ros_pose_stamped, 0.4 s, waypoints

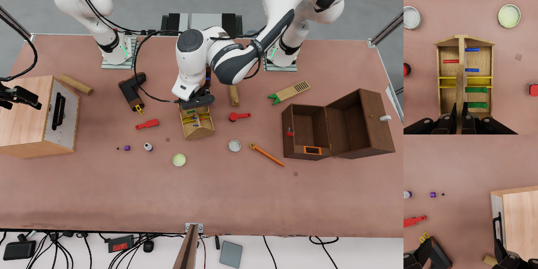R 577 -540 424, -2 -4 -100, 2 -100 4, 88. L 446 -6 233, -3 -1 -100, 24 -97 0, 9. Camera 836 32 936, -32 -1 -95, -2 100 0
right_pose: {position: {x: 0.5767, y: -0.5398, z: 0.4239}, orientation: {x: 1.000, y: 0.009, z: -0.011, w: 0.019}}
right_gripper: {position: 0.0881}
left_pose: {position: {x: 0.4458, y: -0.0059, z: 0.2329}, orientation: {x: 0.992, y: 0.123, z: -0.015, w: 0.002}}
left_gripper: {position: 0.0094}

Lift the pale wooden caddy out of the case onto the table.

right_pose: {position: {x: 0.5767, y: -0.5398, z: 0.4240}, orientation: {x: 1.000, y: 0.009, z: -0.011, w: 0.019}}
left_pose: {position: {x: 0.4568, y: -0.0058, z: 0.2369}, orientation: {x: 0.992, y: 0.124, z: -0.002, w: 0.003}}
left_gripper: {position: 0.0000}
